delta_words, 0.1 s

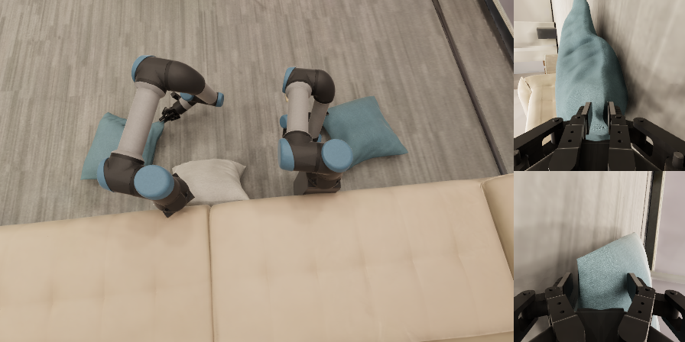R 401 1460 803, 85 41 32, 38 -91 15, 61. L -552 1429 766, -82 35 -45, 33 93 14, 19. Camera 1534, 0 95 30, 100 0 0

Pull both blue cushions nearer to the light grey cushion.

R left 4 up 2 away 23 tipaway 1 cw 3 close 31 L right 20 up 1 away 17 tipaway 0 close 19
